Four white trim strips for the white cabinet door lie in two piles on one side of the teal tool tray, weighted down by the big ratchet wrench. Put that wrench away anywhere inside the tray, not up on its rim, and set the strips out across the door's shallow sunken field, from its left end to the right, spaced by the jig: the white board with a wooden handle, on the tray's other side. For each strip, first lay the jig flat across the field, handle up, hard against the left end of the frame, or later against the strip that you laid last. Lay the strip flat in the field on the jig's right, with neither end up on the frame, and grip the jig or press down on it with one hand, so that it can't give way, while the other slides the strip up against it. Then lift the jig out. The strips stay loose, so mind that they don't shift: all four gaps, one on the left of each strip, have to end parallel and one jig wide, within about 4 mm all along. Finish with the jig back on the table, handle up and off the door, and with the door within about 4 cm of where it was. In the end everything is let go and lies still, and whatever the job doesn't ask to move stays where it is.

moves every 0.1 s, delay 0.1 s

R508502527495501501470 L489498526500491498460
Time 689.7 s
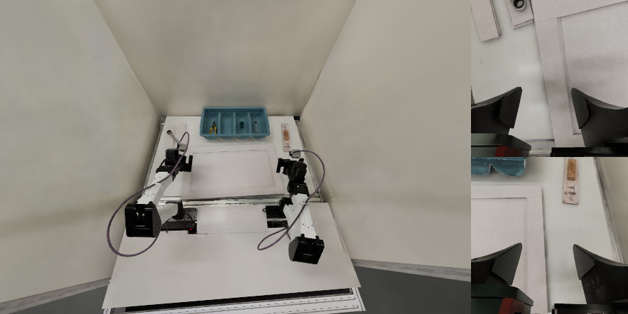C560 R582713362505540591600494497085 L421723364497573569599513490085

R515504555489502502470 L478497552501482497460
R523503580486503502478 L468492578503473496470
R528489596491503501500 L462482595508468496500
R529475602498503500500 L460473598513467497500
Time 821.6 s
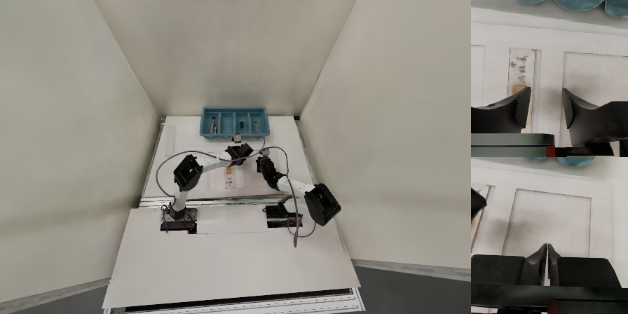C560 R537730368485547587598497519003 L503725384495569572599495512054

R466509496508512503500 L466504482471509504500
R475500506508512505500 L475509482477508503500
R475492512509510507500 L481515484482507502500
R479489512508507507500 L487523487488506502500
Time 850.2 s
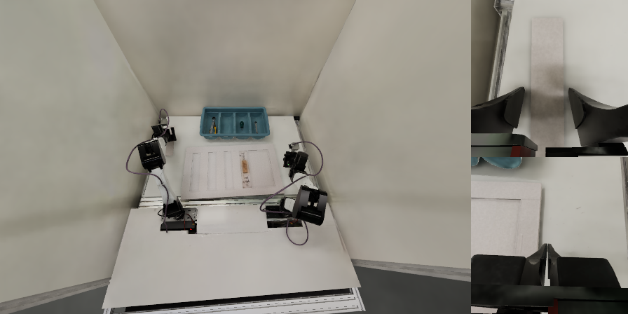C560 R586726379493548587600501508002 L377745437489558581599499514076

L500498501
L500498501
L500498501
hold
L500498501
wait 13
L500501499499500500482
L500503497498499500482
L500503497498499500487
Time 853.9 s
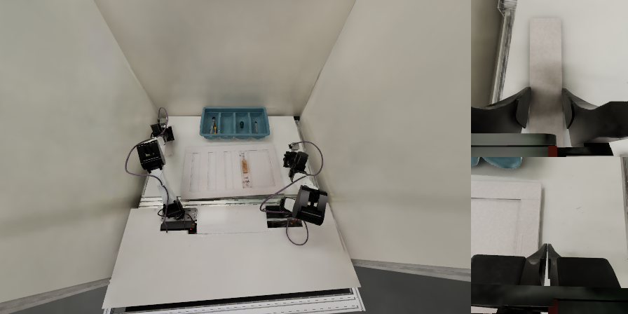C560 R586726379493548587600501508002 L377736434488557581599500515053

L527436465512500504490
L537445452512500504490
L547452444511501503490
L551454444512501503490
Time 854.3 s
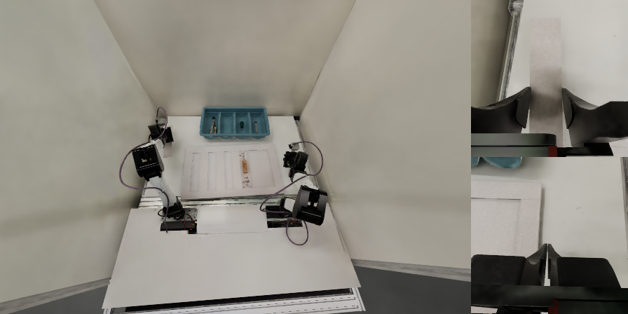C560 R586726379493548587600501508002 L389727414487558581599502515053

L549453447513500503490
L546455446513499503490
L545458444512499502490
L545463442510498501490
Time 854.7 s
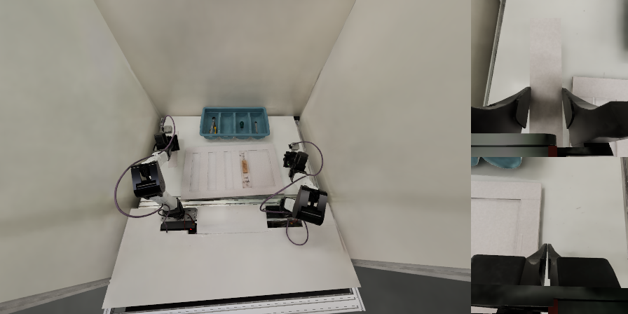C560 R586726379493548587600501508002 L403718397487553584599503513053

L548471444507498500490
L550479446504497499490
L553489456502497499490
L554496463500496498490
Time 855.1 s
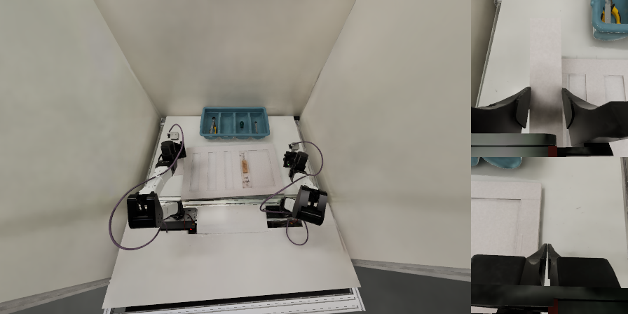C560 R586726379493548587600501508002 L421708380490547587600504509053

L557502477498494498490
L558505486498493498490
L559504497499492498490
L561495506502491498490
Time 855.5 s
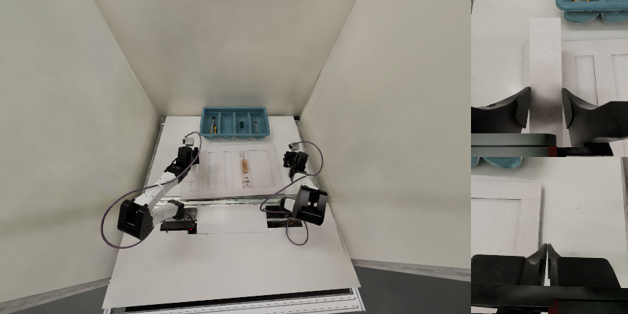C560 R586726379493548587600501508002 L442713372493554584600506504053

L564487513505491497490
L567485514506491496490
L568487513505492495490
L568490512504492495490
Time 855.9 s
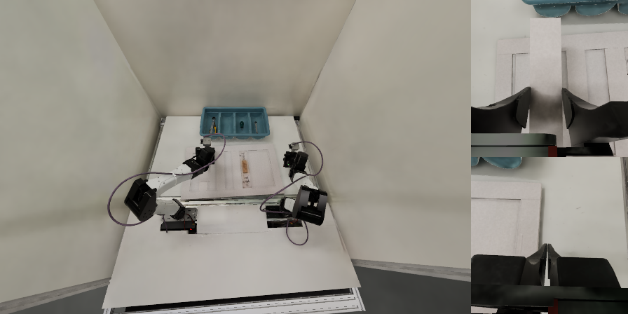C560 R586726379493548587600501508002 L465712374493555583600507504053

L568492511504493495490
L569493510504494496490
L570494509503494496490
L570495508503495497490
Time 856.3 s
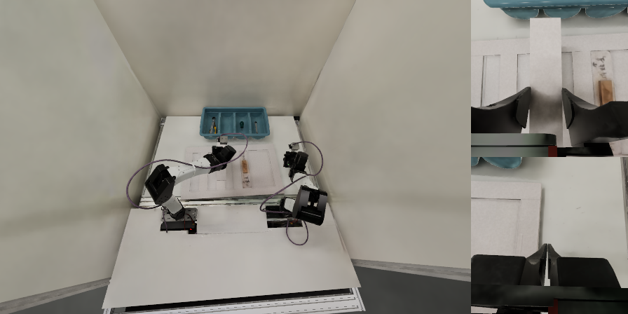C560 R586726379493548587600501508002 L492713377494556582600505504053

L570495508502495497490
L569497506502496498490
L567499504502496498490
L565501501502496499490
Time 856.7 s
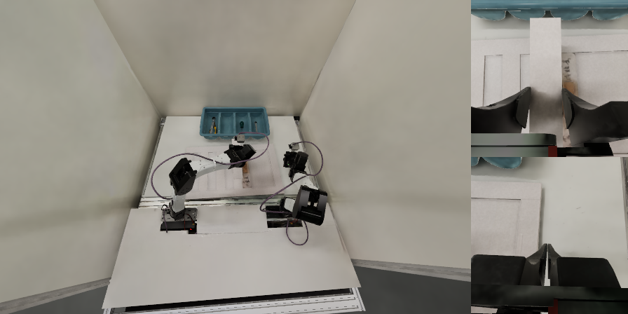C560 R586726379493548587600501508002 L513713379496557582600502504053

L558506494502496500490
L552509488502496501490
L542515480503496502490
L536518477504496502490
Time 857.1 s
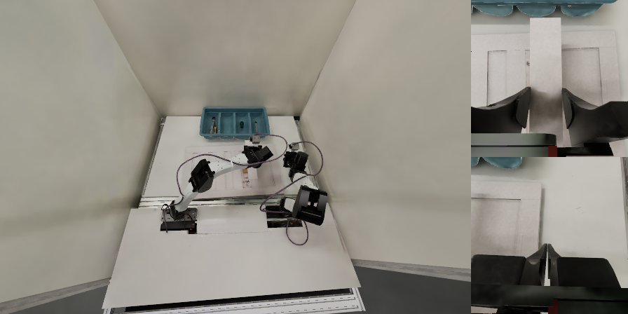C560 R586726379493548587600501508002 L535717376497558581600501503053

L526525480504496502490
L520529485504496501490
L509532495503496501490
L503533504503495500490
